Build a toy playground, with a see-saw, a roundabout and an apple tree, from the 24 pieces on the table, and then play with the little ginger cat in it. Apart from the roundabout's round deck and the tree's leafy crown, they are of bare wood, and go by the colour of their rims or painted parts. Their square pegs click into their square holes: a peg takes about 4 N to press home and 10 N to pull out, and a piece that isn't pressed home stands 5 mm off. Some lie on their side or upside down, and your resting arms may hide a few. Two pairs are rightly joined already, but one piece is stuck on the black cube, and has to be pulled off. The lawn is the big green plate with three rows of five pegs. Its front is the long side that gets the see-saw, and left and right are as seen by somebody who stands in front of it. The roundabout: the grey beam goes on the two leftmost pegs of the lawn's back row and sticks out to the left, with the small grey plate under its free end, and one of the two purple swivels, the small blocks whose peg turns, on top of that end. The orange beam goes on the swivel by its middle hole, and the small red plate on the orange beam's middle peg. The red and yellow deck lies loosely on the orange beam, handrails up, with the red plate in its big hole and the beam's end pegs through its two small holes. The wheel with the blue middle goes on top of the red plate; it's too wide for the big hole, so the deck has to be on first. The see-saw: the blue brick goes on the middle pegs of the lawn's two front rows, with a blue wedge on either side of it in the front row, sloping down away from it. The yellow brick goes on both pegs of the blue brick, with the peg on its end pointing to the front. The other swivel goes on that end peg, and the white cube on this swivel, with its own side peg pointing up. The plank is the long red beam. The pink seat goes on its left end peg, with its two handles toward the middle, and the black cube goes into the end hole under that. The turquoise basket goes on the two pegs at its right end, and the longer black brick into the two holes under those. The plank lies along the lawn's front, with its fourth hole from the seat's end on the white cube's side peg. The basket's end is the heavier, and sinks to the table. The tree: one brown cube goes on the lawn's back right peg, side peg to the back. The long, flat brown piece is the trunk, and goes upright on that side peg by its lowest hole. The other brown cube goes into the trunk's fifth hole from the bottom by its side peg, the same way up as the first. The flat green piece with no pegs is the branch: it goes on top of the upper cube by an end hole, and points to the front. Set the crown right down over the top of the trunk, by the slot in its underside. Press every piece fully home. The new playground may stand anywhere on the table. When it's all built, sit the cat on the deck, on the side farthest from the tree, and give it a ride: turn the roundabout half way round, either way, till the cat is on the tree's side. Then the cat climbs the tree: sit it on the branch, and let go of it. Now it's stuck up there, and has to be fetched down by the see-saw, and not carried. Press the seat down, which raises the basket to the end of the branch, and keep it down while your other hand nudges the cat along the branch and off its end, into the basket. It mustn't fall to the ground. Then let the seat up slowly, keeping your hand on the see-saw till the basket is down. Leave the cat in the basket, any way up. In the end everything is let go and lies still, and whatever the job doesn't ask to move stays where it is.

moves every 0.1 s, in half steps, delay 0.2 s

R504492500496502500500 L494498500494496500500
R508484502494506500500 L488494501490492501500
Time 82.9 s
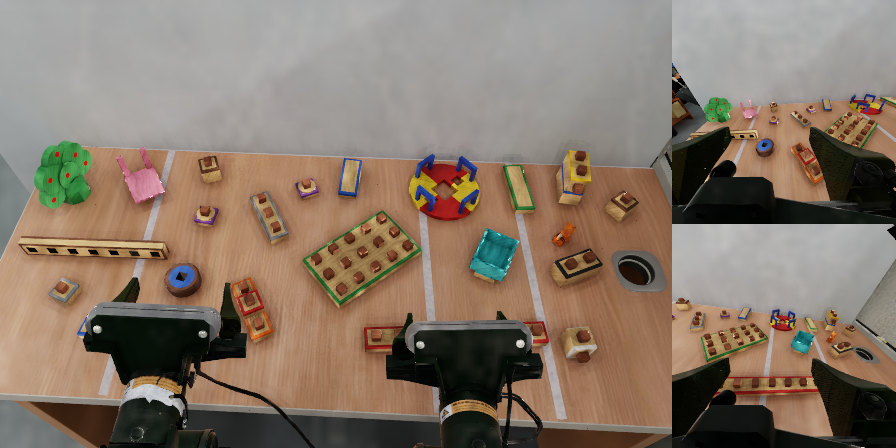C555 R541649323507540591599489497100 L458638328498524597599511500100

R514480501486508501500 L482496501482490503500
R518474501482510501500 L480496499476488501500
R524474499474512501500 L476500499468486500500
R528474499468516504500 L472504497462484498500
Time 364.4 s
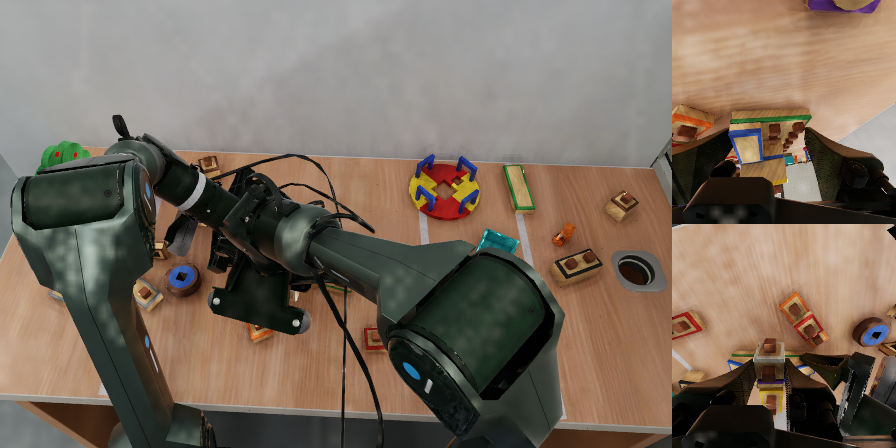C555 R488659343506596526404498527031 L479669365562578501517486598087

L498506498498500502460
L500500500500500500460
L500500500500500500460
L500500500500500500460
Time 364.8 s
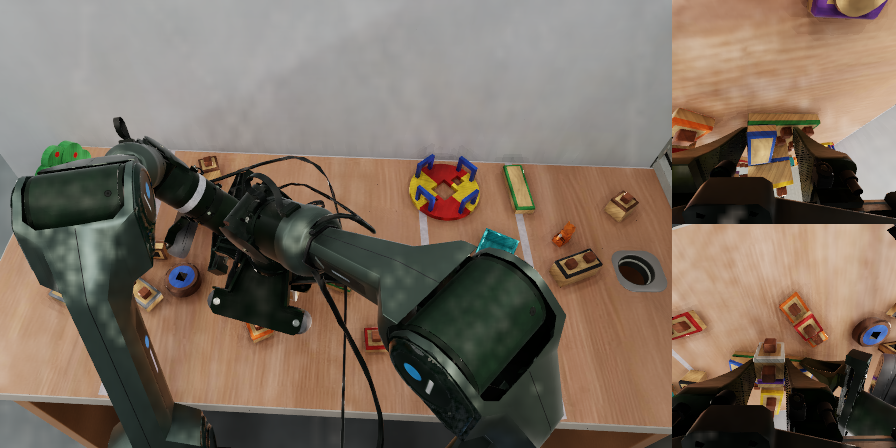C555 R488658343506596526404498527031 L479670365561579502516485598056

L500500500500500500514
L500500500500500500511
L500500500500500500509
hold
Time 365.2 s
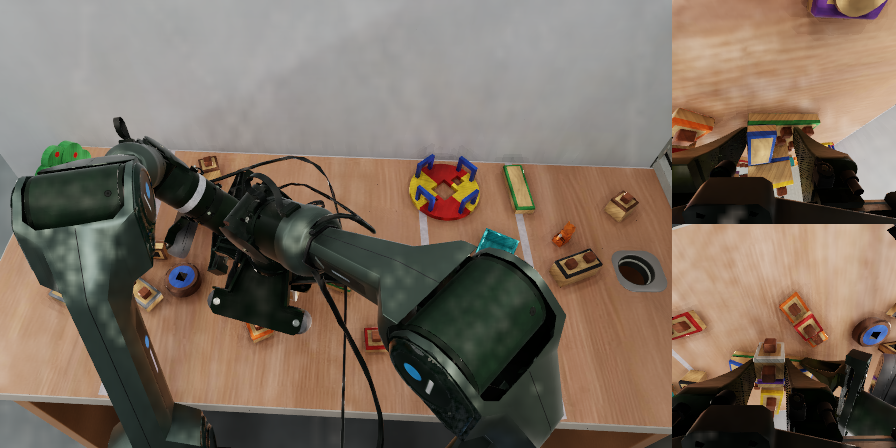C555 R488658343506596526404498527031 L479670365561579502516486598066

hold
L500500500
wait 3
L506498498500508502460
L510496495500516502460
L514494495500520502460
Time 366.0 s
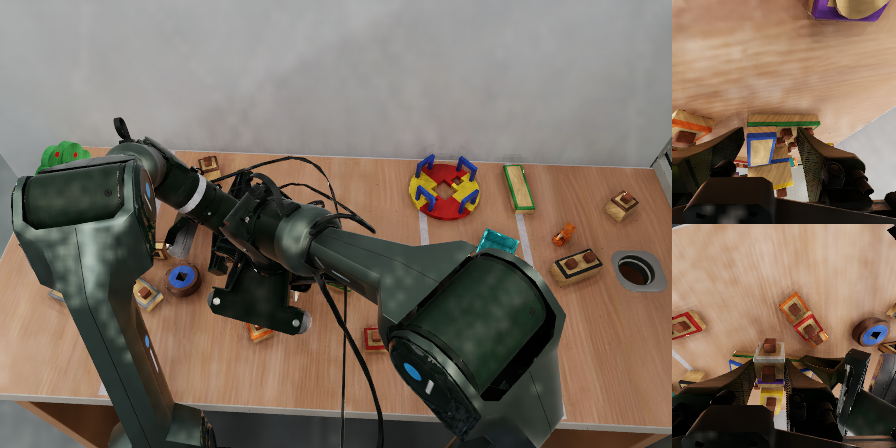C555 R488658343506596526404498527031 L479670365561579502516486598057

L516494493500524502460
L512494491500518500460
L506496492500514500490
L504494494500508498490
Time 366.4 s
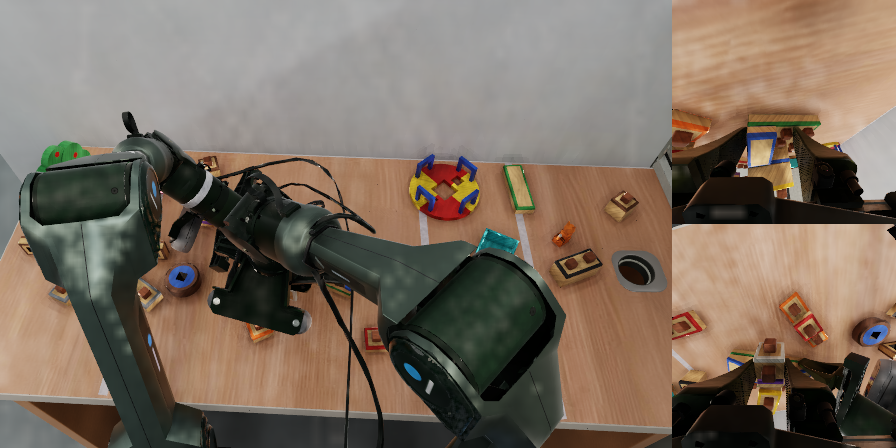C555 R488658343506596526404498527031 L480670365559580497524486596057

L504494496500506498490
L504494496500506498490
L504494496500506498490
L504494496
L502494496
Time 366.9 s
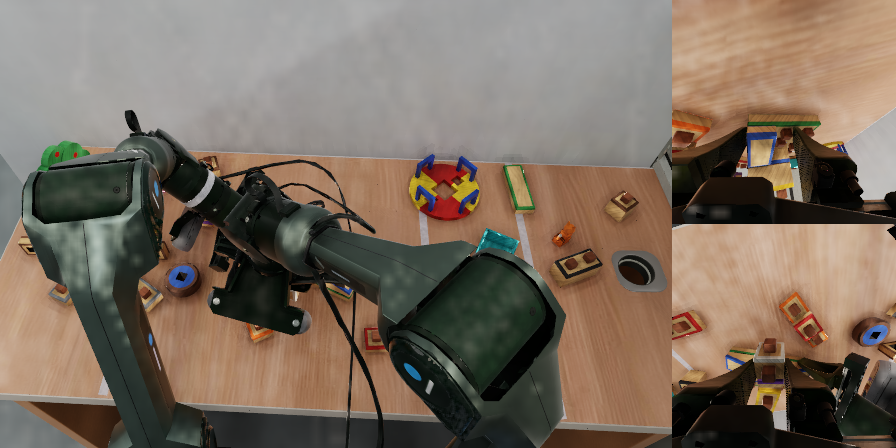C555 R488658343506596526404498527031 L481670365559580496526486596057

L502496496
L502496496
L502496496
hold
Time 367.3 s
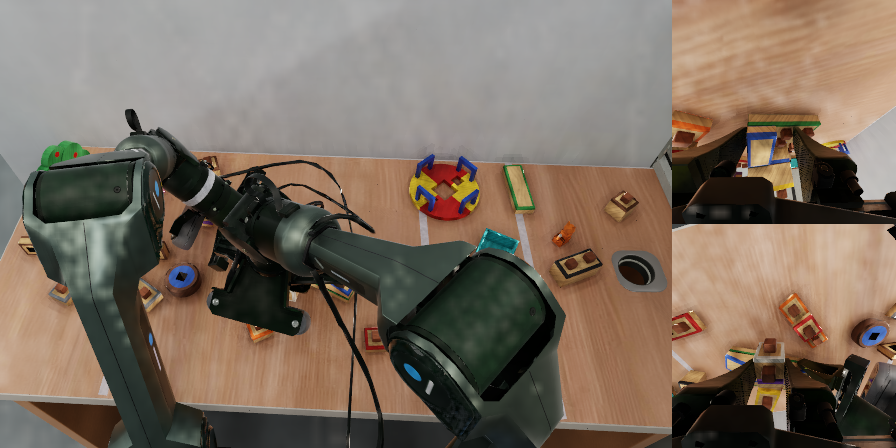C555 R487659343506596526404498527031 L481670364559580495528485595057

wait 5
L496500500500492500490
L492502498500484500490
L488502497500478500490
L484502495500474500490
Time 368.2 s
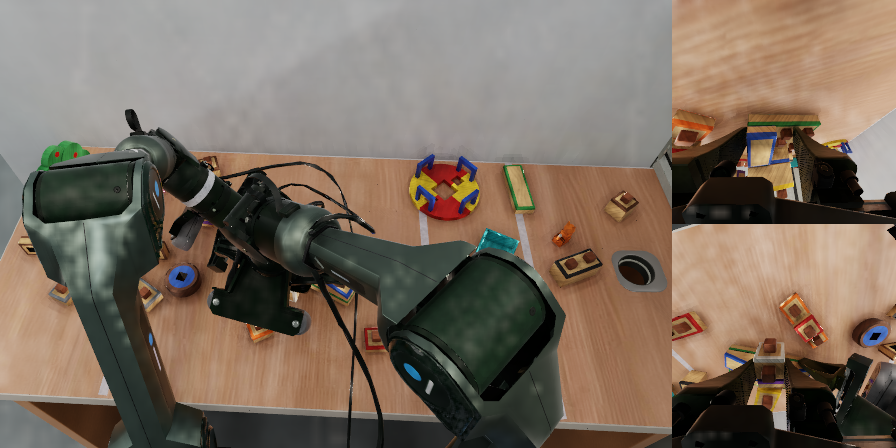C555 R488659343506596526404498527031 L480670364560580495527486595057

L488500497500480502490
L488500499502480502490
L486500497502478502490
L486500497502478502490
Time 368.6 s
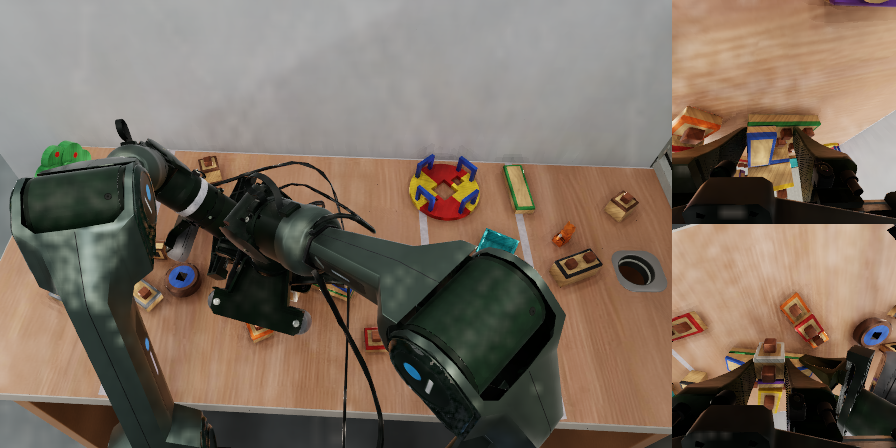C555 R488659343506596526404499527031 L479670362560580501517487598057

L488500499502480502490
L492500502502486500490
L494500504502492500490
L494500506
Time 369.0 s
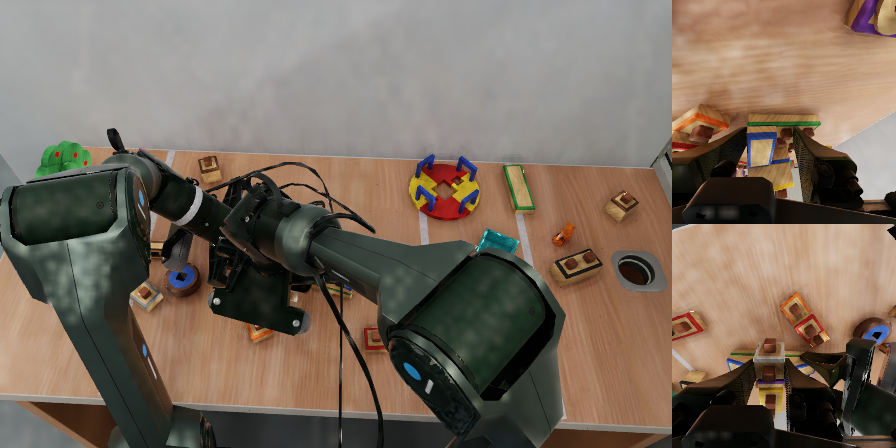C555 R488659343506596526404499527031 L478670361559580506508487599057

L494500506
L494500506
L496500506
L496500506
L498500504
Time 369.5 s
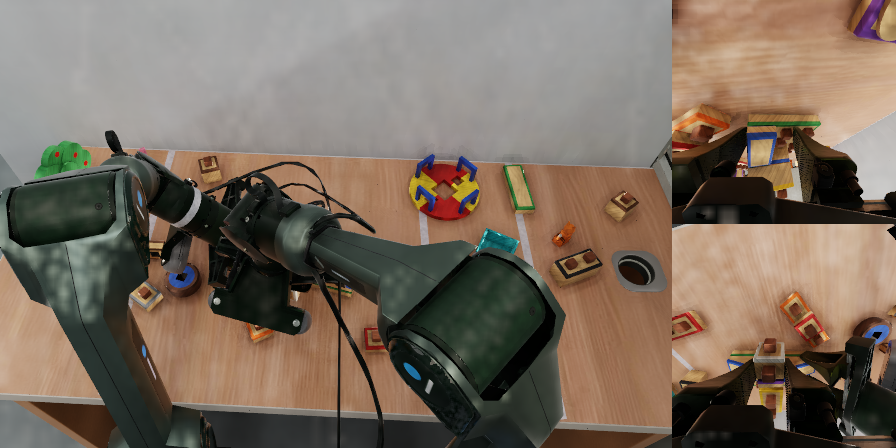C555 R488659343506596526404499527031 L478670361560580507507487599056

L498500504
hold
hold
hold
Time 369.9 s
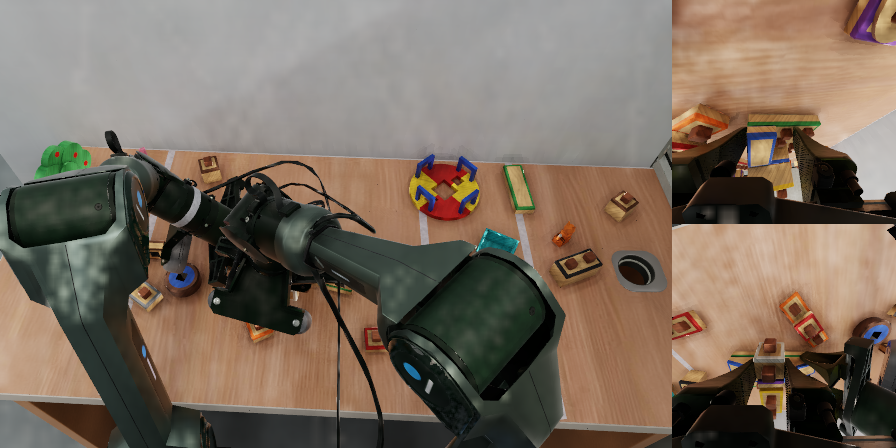C555 R488659343506596526404498527031 L477670361560580508506486599056

R505496516506498502490 L498504492498504502490
R510492534510496499490 L499506482496510502490
R510488540514496499490 L499506474494514502490
R510486542514494497490 L500508468494518502490
R510486540514494499490 L500508464494520502490
R510484538514496499490 L502508462494522502490
R510484536512496499490 L502508462494522502490
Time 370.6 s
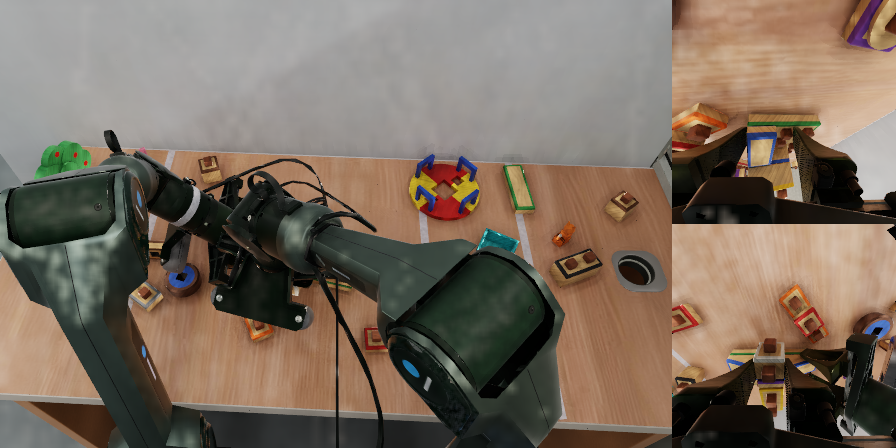C555 R488659345505596529403498526031 L477670362559580509503487599056

R510486534512498499490 L504510460494524500490
R510486532512498499490 L504510458494524500490
R510486532512498499490 L504510458494524500490
R507490520506500500490 L504508468496518500490
R507494510504500500490 L503506478498514500490
R504496504502502500490 L503506484498510500490
R504498500500502500490 L503504488498508500490
R504500496498502500490 L504504492500506500490
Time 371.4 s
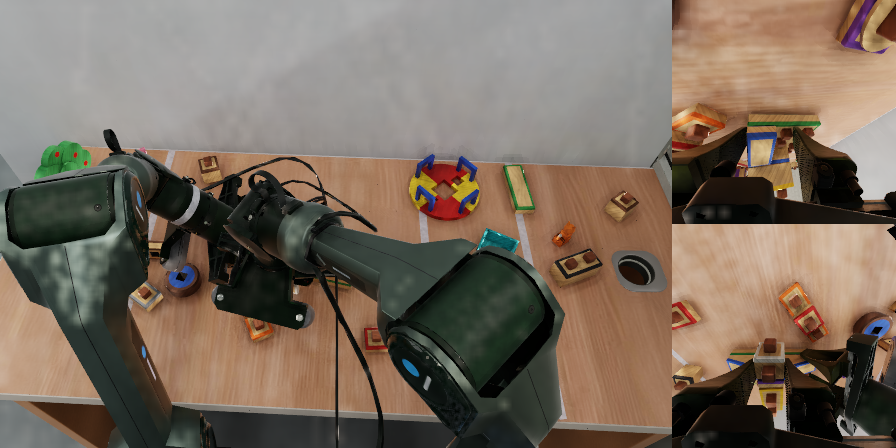C555 R488658346505596529403497525031 L477670363559580509503486599056

R501502490496502500490 L502502496500504500490
R501504486494504500490 L502502500500500498490
R503502488494504500490 L502502500
R503504488494504500490 L502500504500498498490
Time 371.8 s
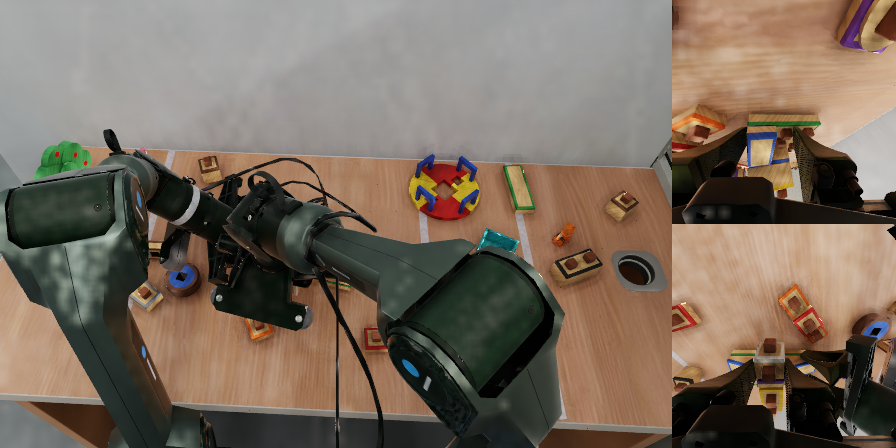C555 R488659345505596528403497526031 L477670362558581509504485599056

R503504486494502500490 L502500506
R503504488 L502500506
R503502488 L502500506
R505502490 L502500506
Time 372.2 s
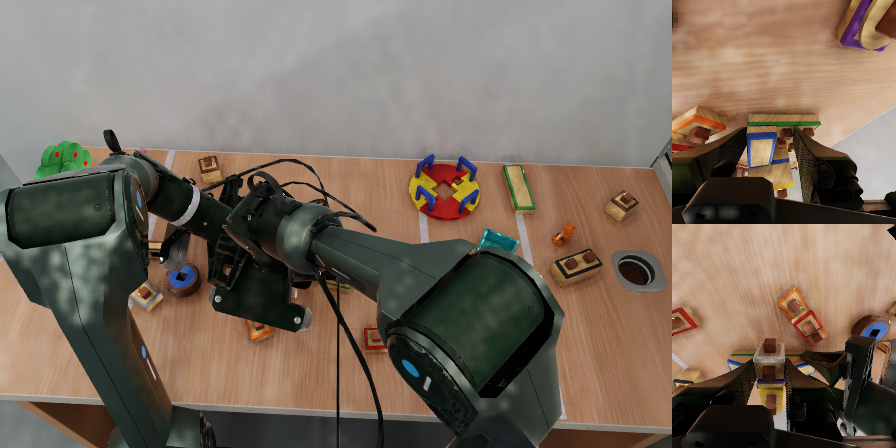C555 R487659344504596527404497526031 L477670362559581509505485599056

R505502490 L502500506
R505502490 L502500506
R505502490 L502500506
R506502492 L500500506
R504502494 L500498504
R504502496 L500498504
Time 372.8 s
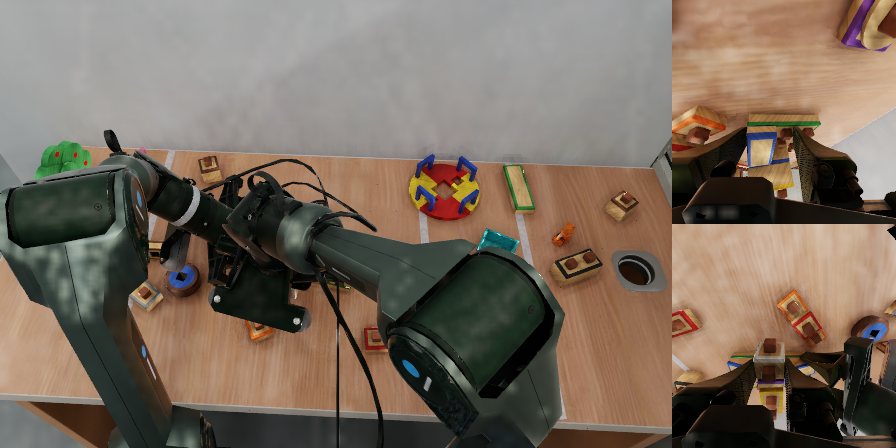C555 R487659344504596526404497527031 L477670362559580509505486599056

R504502498 L500498504
R504502498
hold
hold
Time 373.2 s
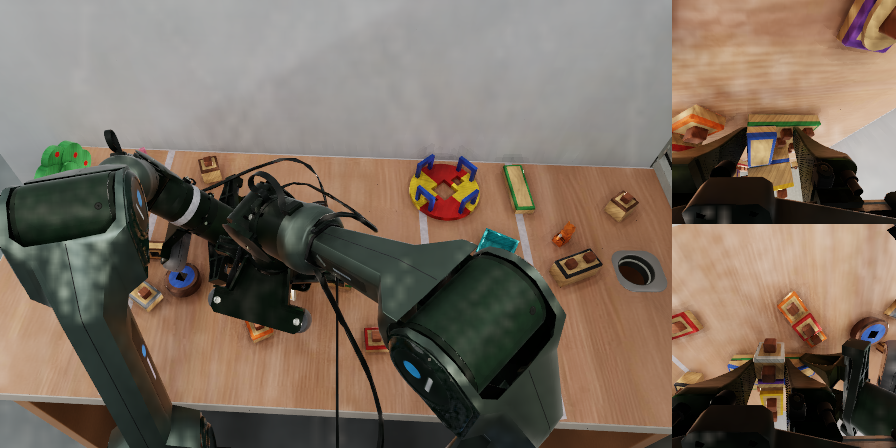C555 R487659343504597526404497527031 L477670363559580509504486599056

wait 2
R498498496502498500490
R493496490504496500490
R491496488506494500490
R494496492504496500490
R496498498
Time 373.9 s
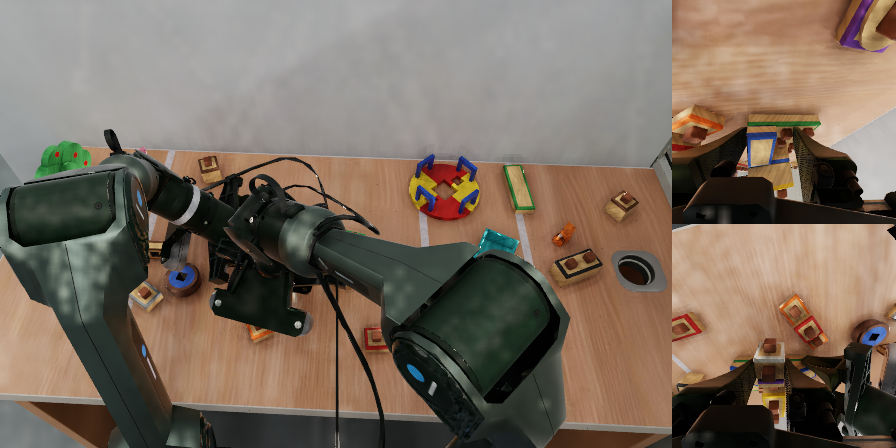C555 R487659341504597526403497526031 L477670363559580509504486599056

R498498504
R498498504
R498498504
R498498504
R498498504
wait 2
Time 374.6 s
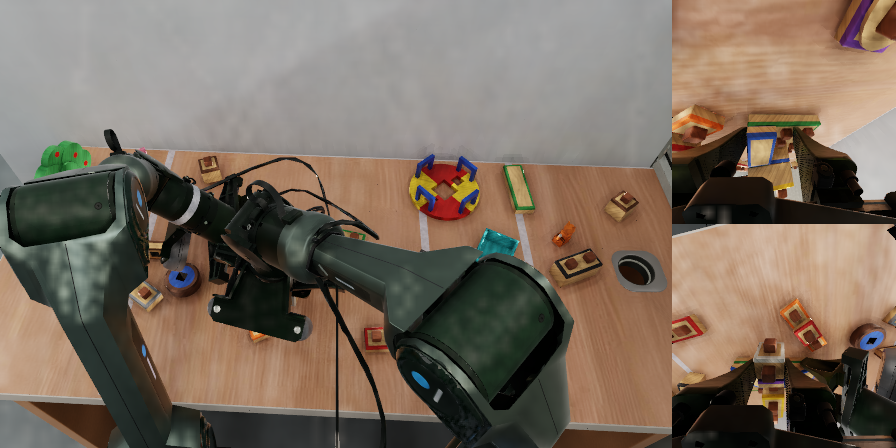C555 R487659341504596527403497525031 L477670363559580509504486599056

hold
R498500504502500498490
R496500506
R501500512
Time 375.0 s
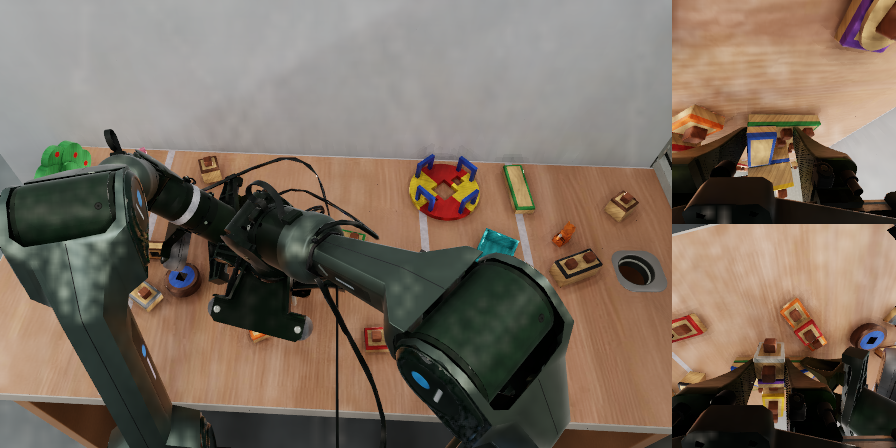C555 R487659341504596527403497525031 L477670363559580509504486599056

R503500516
R503502512
R502502508
R502502506
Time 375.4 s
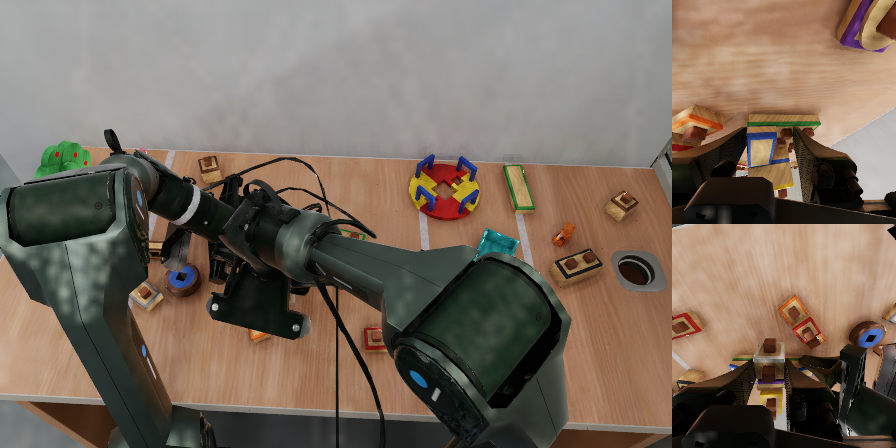C555 R487658342505596528403497525031 L477670363559580509504486599056

R502502506
R502502506
R502502504
hold
hold
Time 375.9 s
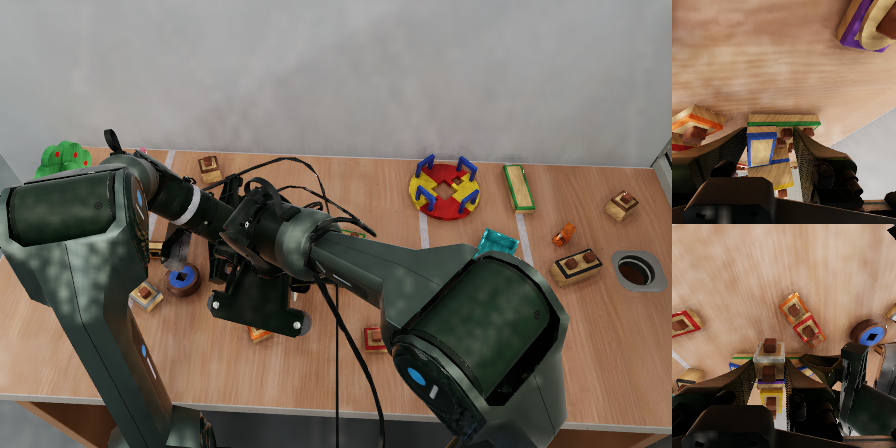C555 R487658343505596528403498525031 L477670363559580509504486599056

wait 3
R498500502
R498502506
R501500510
R503500510
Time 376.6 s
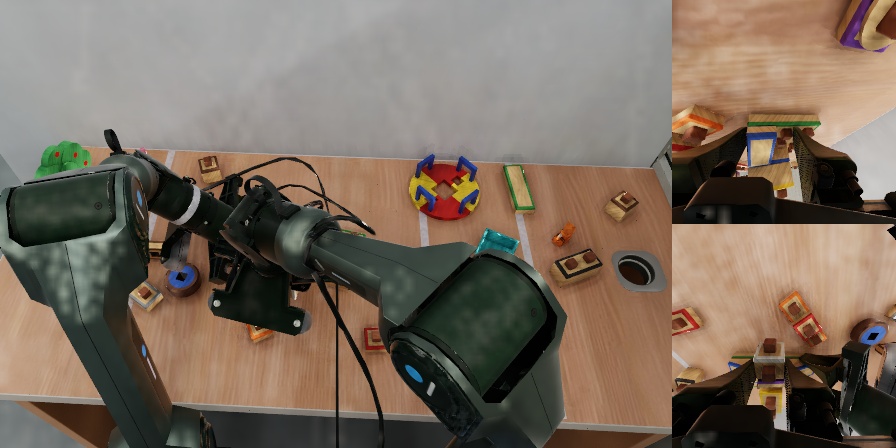C555 R487658344505596528403498525031 L477670363559580509504486599056

R503500512
R503500514
R501498510
R500498504
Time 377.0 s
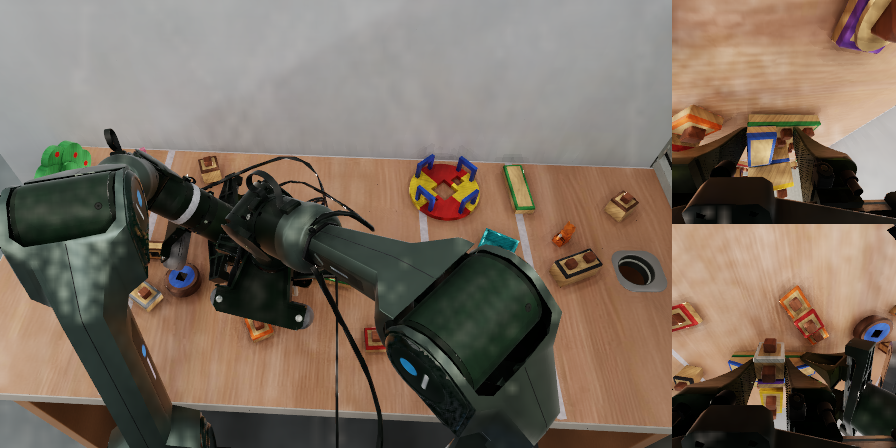C555 R488659346506596528403499524031 L477670363559580510503485599056

hold
hold
hold
hold
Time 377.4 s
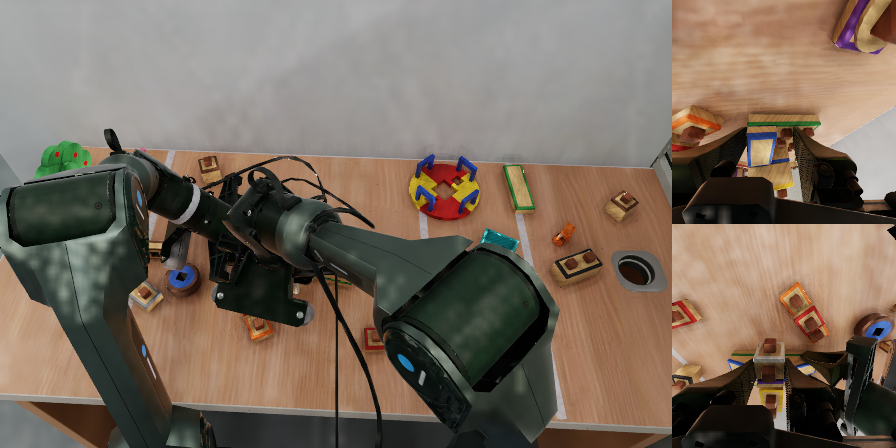C555 R488659346505596527403498525031 L477670363559580510503485599056

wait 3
R501494516506498500490 L501504484498506500490
R503490528512496499490 L503506472496512502490
R506486540516494499490 L502508462494518502490
R507480550520492499490 L502510454492522502490
R507480550520492499490 L503510452492524502490
R505478550520492499490 L503510450492526502490
R507478548516494497490 L503510450492526502490
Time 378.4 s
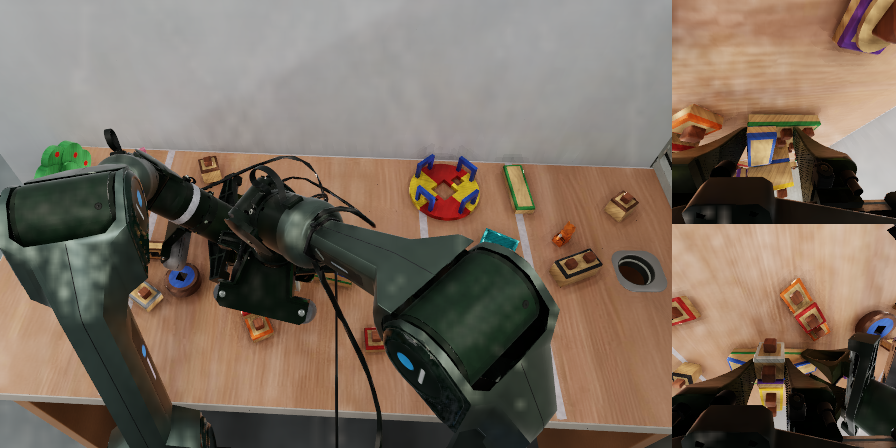C555 R488659347506596529403499524031 L477670363559580510502486599056

R509478548512496495490 L503510450492526500490
R506478544514492495490 L503510448492526500490
R504480540518490497490 L505510448492526500490
R502480538522494505490 L505512446492526500490
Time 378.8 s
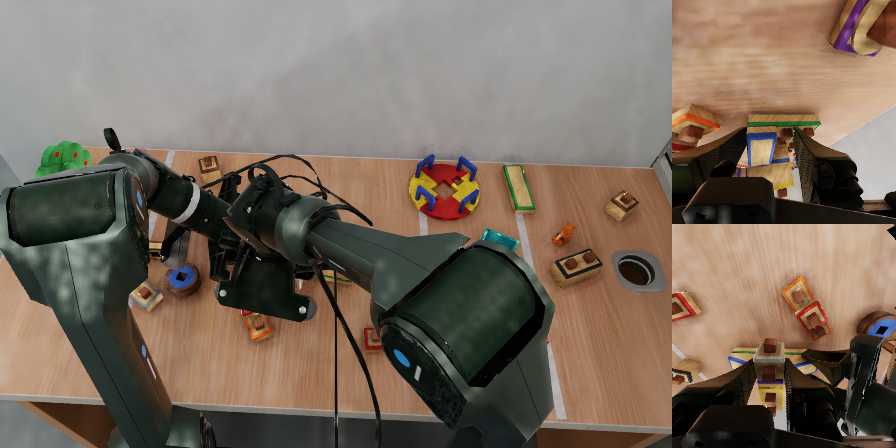C555 R489659348507596528402501522031 L477670364559580511502486599056

R500482536527498511490 L505512446492526500490
R502480538523502511490 L505512446492528500490
R502480540517504509490 L503510448492528500490
R502480540512498501490 L505510448492526500490
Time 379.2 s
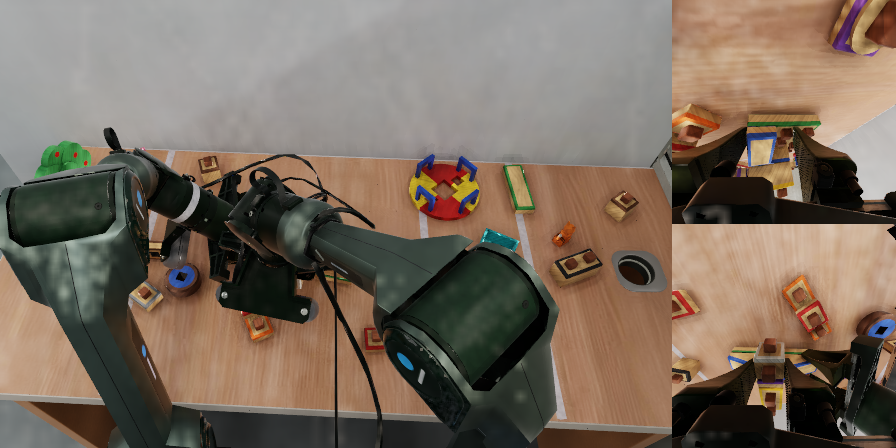C555 R489659348505595531403498522031 L477670364559580511502485599056

R502480540512494497490 L505512446492526500490
R501486524508496498490 L504510460494520500490
R499492514504500500490 L504506470496514500490
R498494506502502502490 L503506476498510500490
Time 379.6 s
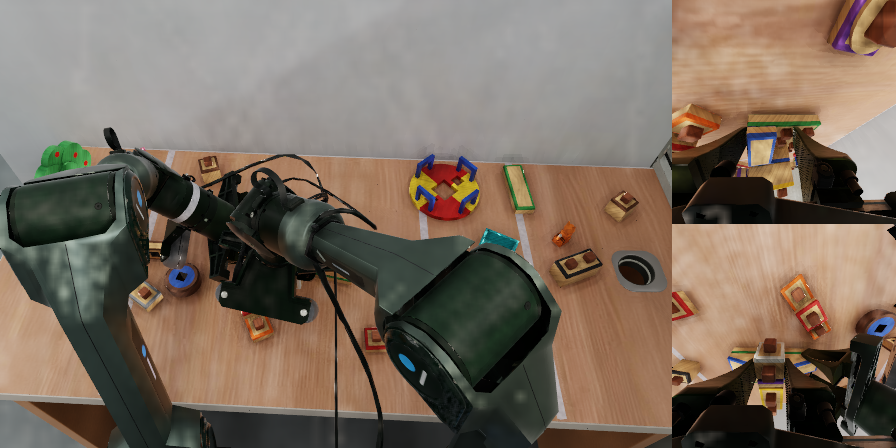C555 R489659348506595530403499522031 L477670364559580511502485599056

R498498500500502502490 L503506482498508500490
R498500496498502502490 L503504486500506500490
R498500492496502502490 L501502490500504500490
R495502486494504502490 L500502494500502500490
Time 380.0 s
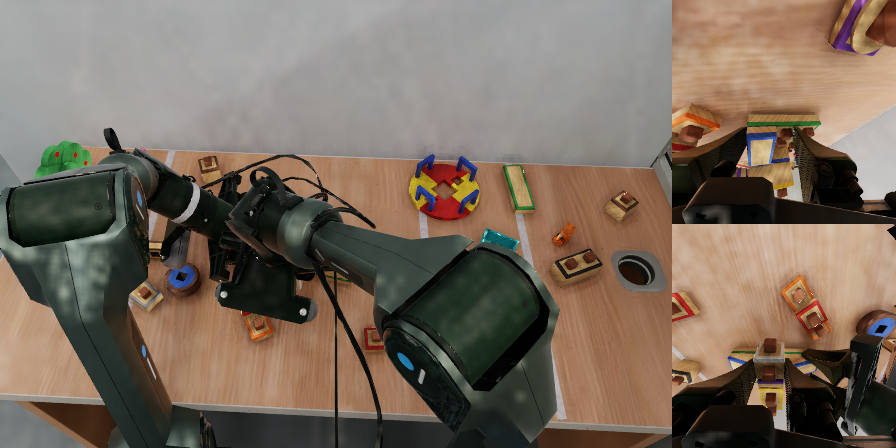C555 R489659347506595530403499523031 L477670364559580511502485599056

R495504482494502502490 L500502500500498500490
R495504484
R495504486496502500490 L498500502
R497506486 L498500506502494500490
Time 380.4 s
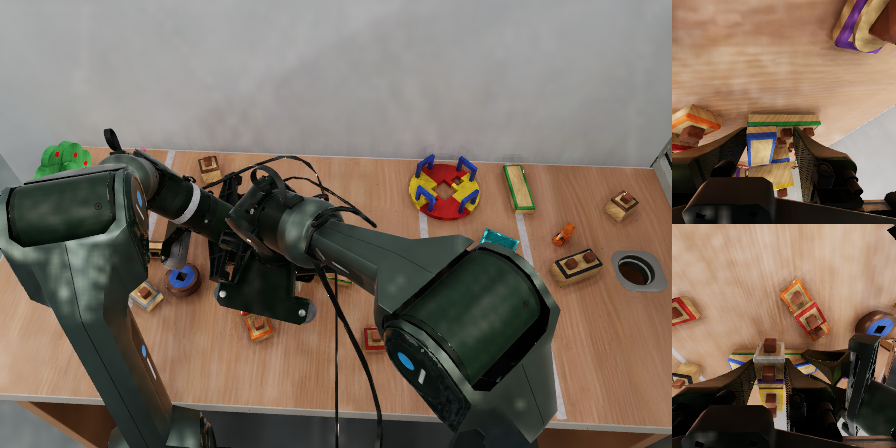C555 R488659346505596527403498525031 L477670364559580510503485599056

R497506486 L498500506
R497506488 L498500504
R497506488 L498500506
R497506490 L496500506
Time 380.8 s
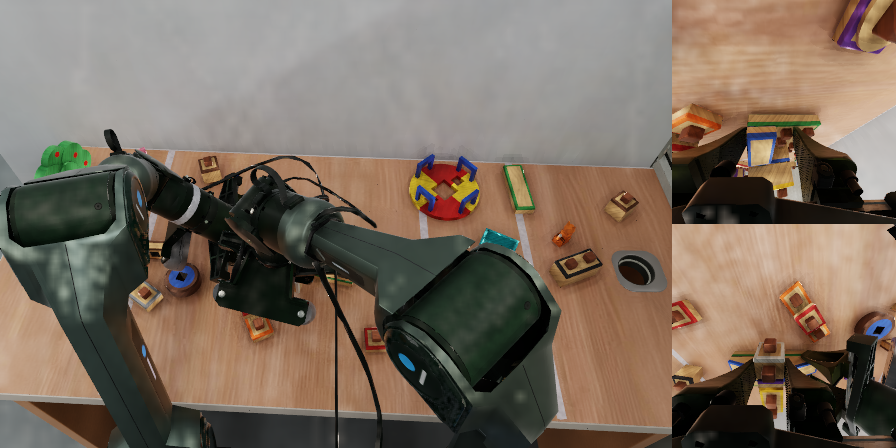C555 R488659346505596527403498525031 L477670363559580510502485599056

R497506490 L496498506
R498504492 L496498506
R498504494 L496498506
R500504494 L498498506
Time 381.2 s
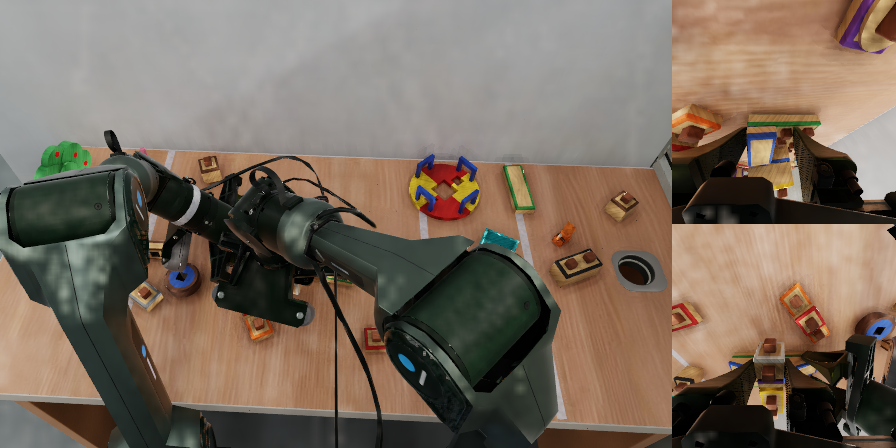C555 R488659345505596527403498526031 L477670363559580511502485599056

R500504496 L498500506
R500502496 L498500506
L498498506
L498498504
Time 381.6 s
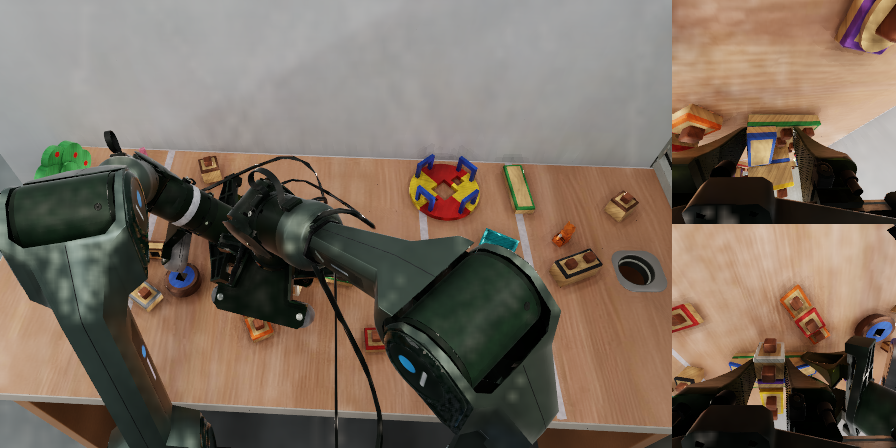C555 R488659345506596527403499525031 L477670363559580511502485599056

L498498504
hold
R502498506
R500498506
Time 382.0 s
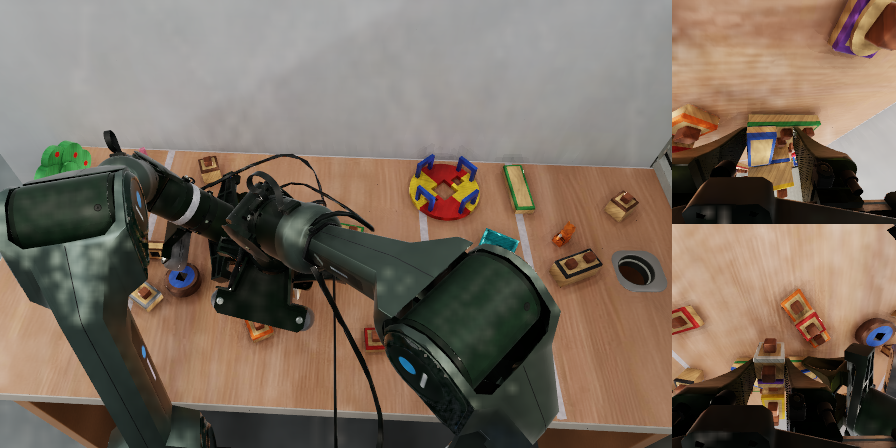C555 R488660344506596526403499525031 L477670364558580513499484599056

R500498504
R500498504
R500498504
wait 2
L502500496
L502500496
R498496496
R495498490
R493498484
R495498482
R495496482
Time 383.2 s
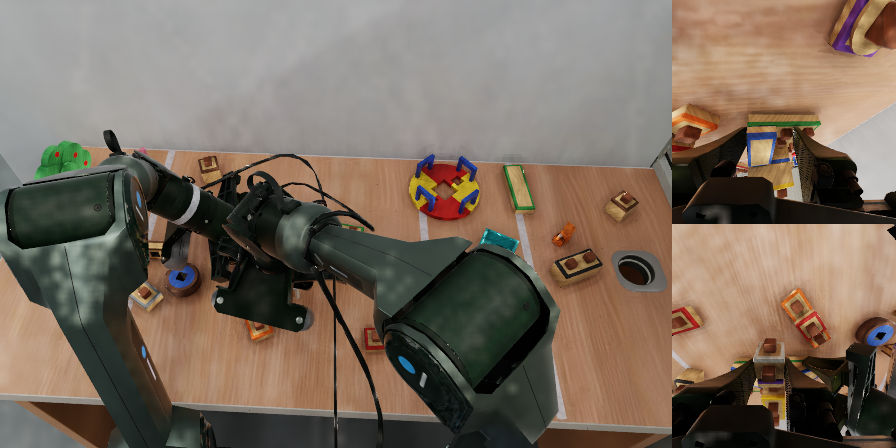C555 R488660344506596526403499525031 L477670364559580513500484599056

R497494484504498500490
R499494486
R501496490
R504498494
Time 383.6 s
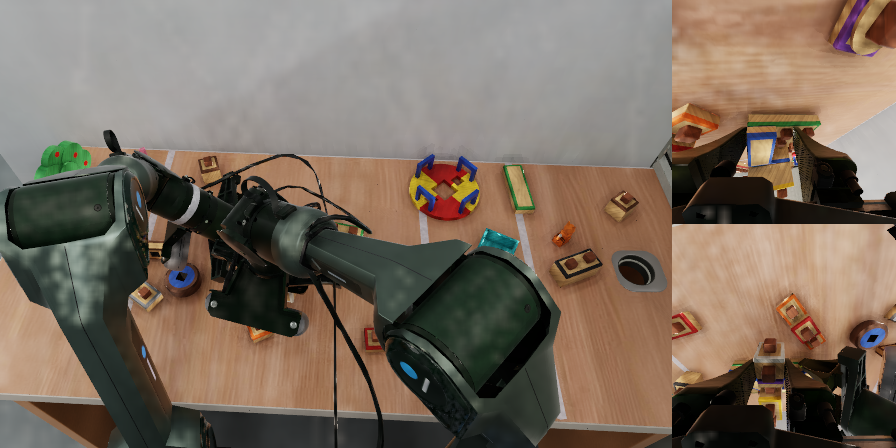C555 R486659342505596527403498526031 L477670364559580513500484599056

R506498496
R506498496
R506498494
R504498496
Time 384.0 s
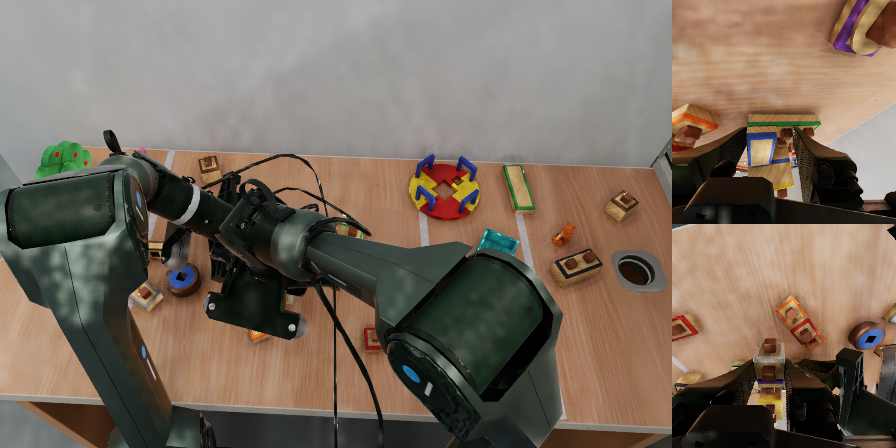C555 R486659342505596527403498526031 L477670364559580513500484599056

hold
hold
hold
hold
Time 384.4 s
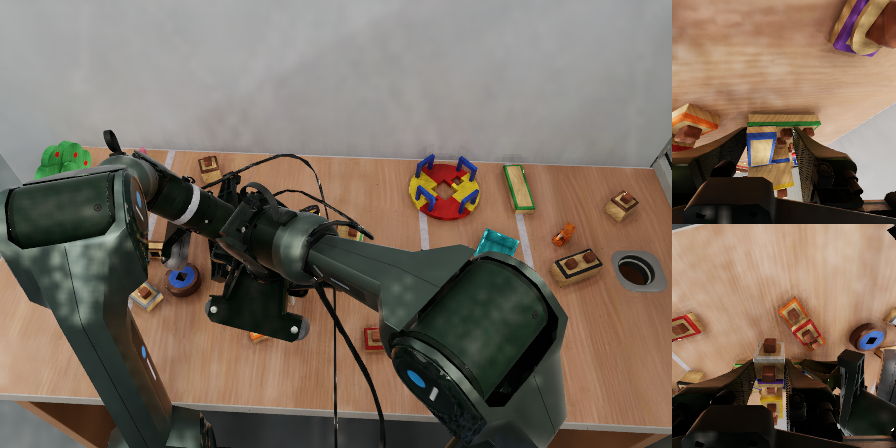C555 R487659341505596528403498525031 L477670364559580513500484599056

R502500506500498500490
R505500512500496498490
R507500516500494498490
R505500516500494498490
R505500520
R501500522
